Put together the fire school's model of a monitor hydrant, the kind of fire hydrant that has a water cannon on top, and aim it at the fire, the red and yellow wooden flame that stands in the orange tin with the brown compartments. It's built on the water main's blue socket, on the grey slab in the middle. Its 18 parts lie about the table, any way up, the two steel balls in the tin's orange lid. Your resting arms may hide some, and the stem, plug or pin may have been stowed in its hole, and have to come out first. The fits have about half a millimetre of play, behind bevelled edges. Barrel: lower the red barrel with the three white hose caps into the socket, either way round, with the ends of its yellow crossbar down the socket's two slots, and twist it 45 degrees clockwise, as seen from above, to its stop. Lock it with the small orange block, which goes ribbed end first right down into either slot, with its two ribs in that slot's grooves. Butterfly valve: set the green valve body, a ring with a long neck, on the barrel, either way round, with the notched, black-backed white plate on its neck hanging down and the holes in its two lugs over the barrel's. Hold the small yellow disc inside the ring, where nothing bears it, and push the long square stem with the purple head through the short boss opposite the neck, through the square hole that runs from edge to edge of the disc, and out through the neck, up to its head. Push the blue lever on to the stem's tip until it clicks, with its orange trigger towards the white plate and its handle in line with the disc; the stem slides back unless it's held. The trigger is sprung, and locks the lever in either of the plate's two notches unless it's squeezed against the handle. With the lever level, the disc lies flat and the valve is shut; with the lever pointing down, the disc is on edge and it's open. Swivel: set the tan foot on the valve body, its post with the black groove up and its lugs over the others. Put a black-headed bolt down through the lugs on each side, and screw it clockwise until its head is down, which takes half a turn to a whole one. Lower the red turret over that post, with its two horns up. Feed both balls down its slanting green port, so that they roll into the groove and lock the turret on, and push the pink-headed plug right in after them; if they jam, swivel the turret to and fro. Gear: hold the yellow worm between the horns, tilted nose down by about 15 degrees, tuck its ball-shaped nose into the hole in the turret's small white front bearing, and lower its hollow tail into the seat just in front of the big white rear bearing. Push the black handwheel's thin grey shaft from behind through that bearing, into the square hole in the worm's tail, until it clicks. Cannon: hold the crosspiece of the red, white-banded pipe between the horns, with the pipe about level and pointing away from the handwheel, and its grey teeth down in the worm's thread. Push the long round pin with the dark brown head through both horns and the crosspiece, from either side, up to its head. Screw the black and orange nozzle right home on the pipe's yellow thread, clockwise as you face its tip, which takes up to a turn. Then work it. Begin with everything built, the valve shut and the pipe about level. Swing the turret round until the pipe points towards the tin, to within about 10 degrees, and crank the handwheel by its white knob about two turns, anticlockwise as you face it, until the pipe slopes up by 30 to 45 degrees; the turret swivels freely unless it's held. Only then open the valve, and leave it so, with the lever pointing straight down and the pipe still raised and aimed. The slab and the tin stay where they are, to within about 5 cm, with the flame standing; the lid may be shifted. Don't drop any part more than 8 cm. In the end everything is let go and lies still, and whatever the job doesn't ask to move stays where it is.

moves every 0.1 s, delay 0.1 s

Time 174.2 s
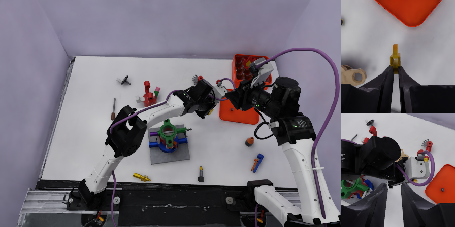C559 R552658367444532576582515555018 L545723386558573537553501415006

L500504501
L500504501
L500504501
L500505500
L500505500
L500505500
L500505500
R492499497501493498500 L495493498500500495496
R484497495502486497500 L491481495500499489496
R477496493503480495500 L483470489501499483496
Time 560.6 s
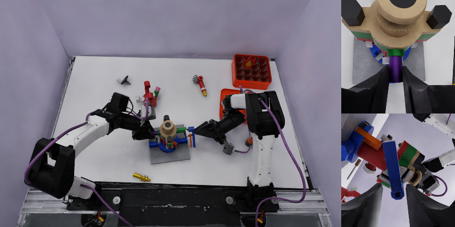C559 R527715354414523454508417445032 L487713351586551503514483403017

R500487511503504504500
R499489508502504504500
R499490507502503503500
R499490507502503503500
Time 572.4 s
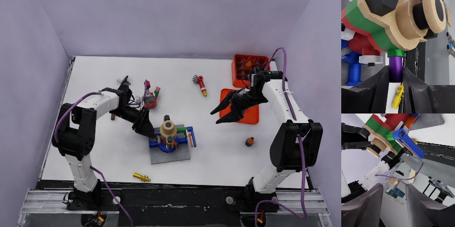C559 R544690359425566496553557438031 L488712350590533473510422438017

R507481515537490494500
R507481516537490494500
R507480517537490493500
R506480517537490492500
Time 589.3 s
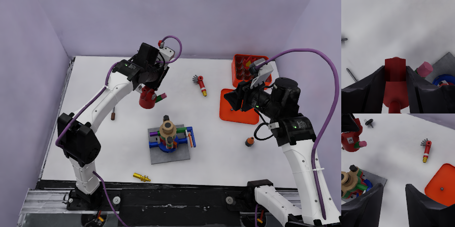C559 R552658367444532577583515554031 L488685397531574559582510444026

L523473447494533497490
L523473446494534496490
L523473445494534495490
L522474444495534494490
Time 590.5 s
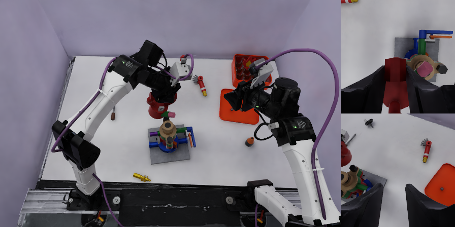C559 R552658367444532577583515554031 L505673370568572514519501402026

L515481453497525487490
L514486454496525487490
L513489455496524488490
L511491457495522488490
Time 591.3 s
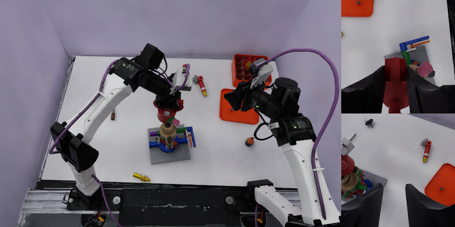C559 R552658367444532577583515554031 L511671360578562495491503400026

L502498470494511493490
L502497471494510493490
L501495473493509494490
L501495474492508495490
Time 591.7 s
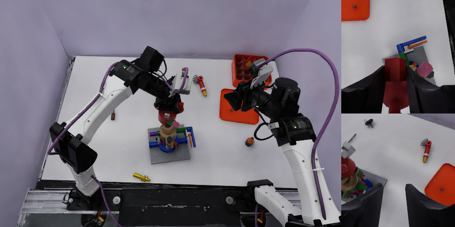C559 R552658367444532577583515554031 L511672358579561492486504401026

L502495476492507495490
L501496476492507496490
L501496476492507496490
L501496476492506496490
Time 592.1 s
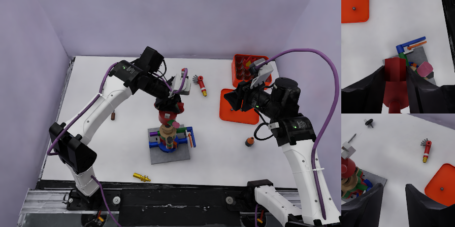C559 R552658367444532577583515554031 L511672358579560491485504401026

L501496477492506496490
L500496480493505497490
L500496485495504498490
L501496491497502498490
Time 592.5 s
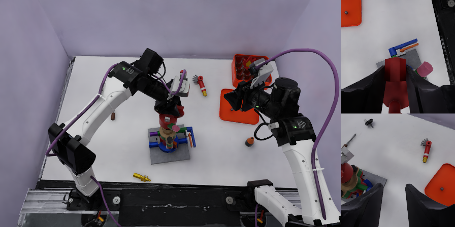C559 R552658367444532577583515554031 L511672354580558485481500402026

L501497496
L500497499
L501498501
L501499503
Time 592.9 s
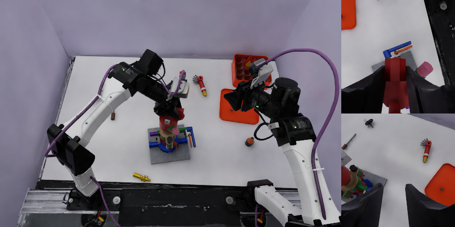C559 R552658367444532577583515554031 L511671352581556482479498402026

L501500503
L501500503
L501500503
L501501503
L501500503
L501501503
L500501502
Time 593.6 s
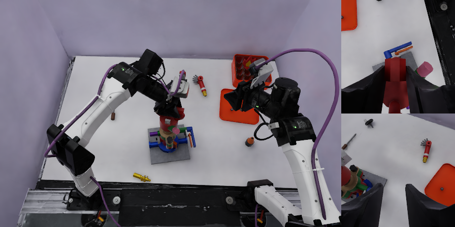C559 R552658367444532577583515554031 L511671352581556482479498402026

hold
L497499501500498499490
L495496500499496497490
L495497500499497497490
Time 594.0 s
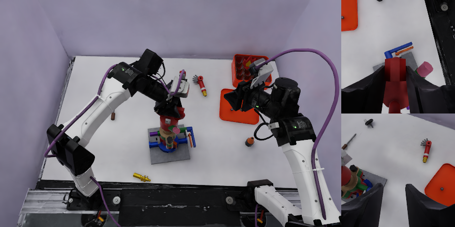C559 R552658367444532577583515554031 L512671352581555482480498402026

L496494500500497497490
L498493501501499497490
L498496501
L497498501
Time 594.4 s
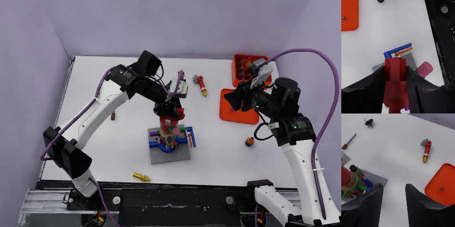C559 R552658367444532577583515554031 L511670351583554484482499402026

L497498501
L497497500
L498497500
L499498499
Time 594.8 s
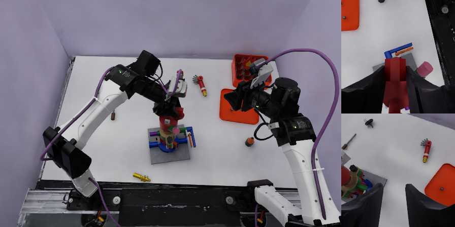C559 R552658367444532577583515554031 L511670352583554484482499402026

hold
hold
hold
hold
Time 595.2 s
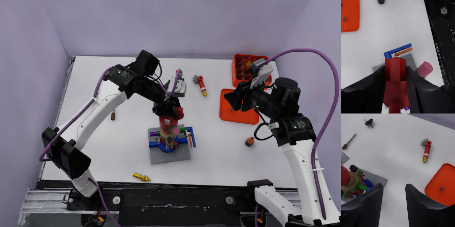C559 R552658367444532577583515554031 L511669351583553484482499402026

L499503501
L499504502501499500490
L499505502
L499504502
L500502502
L500502502
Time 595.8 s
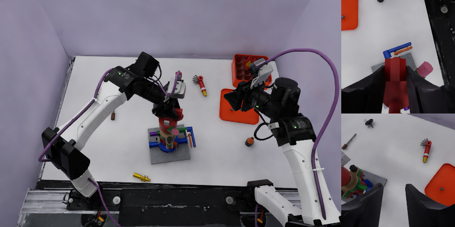C559 R552658367444532577583515554031 L510671351583553484482498402026

L500503502
L500503502
L500503502
L501502503
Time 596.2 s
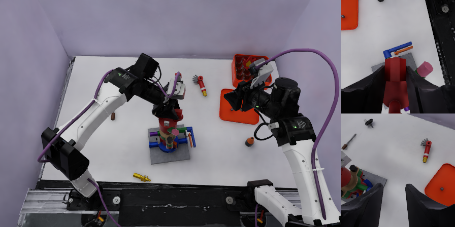C559 R552658367444532577583515554031 L510672351583553484482498402026

L501505503
L501507502
L501510502
L501511502
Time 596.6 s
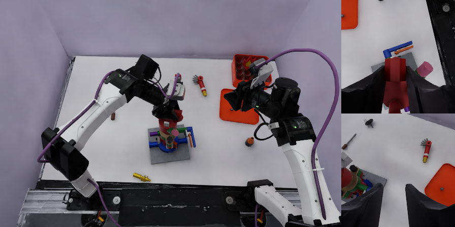C559 R552658367444532577583515554031 L510674352583553484482499402026

L501510502
L501510502
L501509502
L501510502
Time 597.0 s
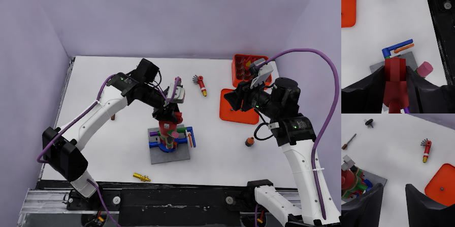C559 R552658367444532577583515554031 L510678352583553484482498402026

L500511501500499500490
L499512500500499501490
L499507500
L499507500499499502490
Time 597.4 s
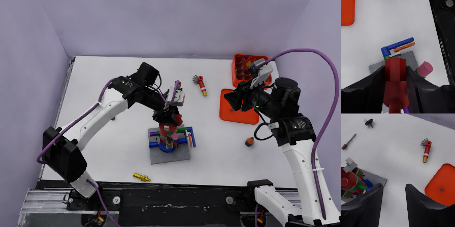C559 R552658367444532577583515554031 L510682352583553484482498402026

L498510500498499503490
L498512500498499504490
L498511500498499504490
L498511500497499504490
L499507500499499502490
L501503500500500500490
L501503500
L501503501
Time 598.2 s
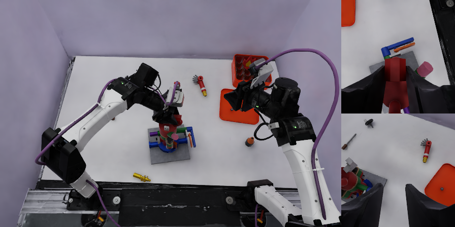C559 R552658367444532577583515554031 L510682351584552485482499402026

L501503501
L501503501
L501503501
L501503501
L501504501
L501503501
L501503501
L501503501
L501503501
L501503501
L501503501
L501503501499500501515
L500503501499500501515
L500503501499500501514
L499503500
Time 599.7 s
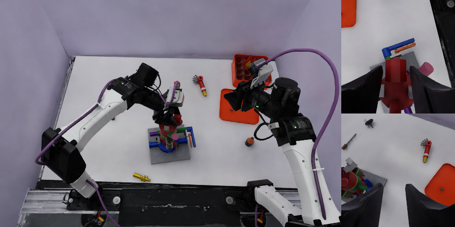C559 R552658367444532577583515554031 L510681352584552485482500402038

L499503499
L499502499
hold
L492496498
L485491496498501503500
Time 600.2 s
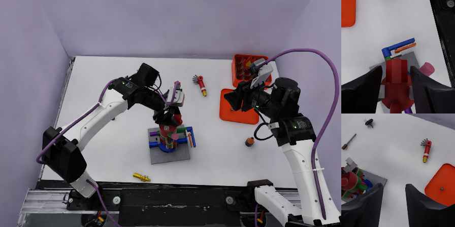C559 R552658367444532577583515554031 L510682352584552484482499402040

L482484498499500502500
L481478501501500501500
L483479499505502501500
L485481496509503501500
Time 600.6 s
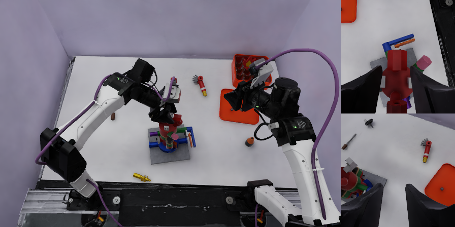C559 R552658367444532577583515554031 L506678353583553485484498401040

L486480492515505501496
L486479490521505500500
L485481480524505500500
L484485471524505500500
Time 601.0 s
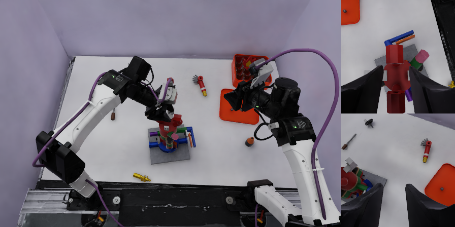C559 R552658367444532577583515554031 L503674351583555487480508402036

L487500469525506501500
L492510474528506501500
L497521484528505501500
L500522492527503500500
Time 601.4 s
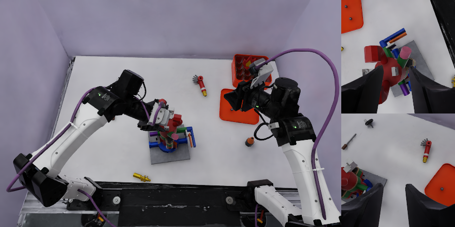C559 R552658367444532577583515554031 L500673341583556491473524407036

L502518499525501499500
L503510505521500498500
L505506508517499498500
L506504510514498498500
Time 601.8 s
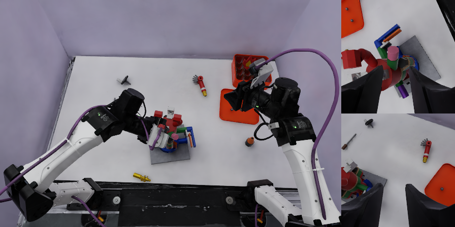C559 R552658367444532577583515554031 L500682335582558497468541415036

L505506508511498499500
L504507506510498499500
L503504505509498498500
L503504505509498498500
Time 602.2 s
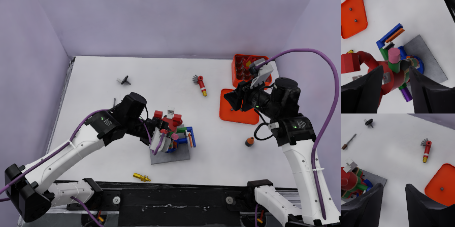C559 R552658367444532577583515554031 L501684336582558499468545417036

L503503505509499498500
L503502505508498499500
L502500505507498499500
L501497505506498499500
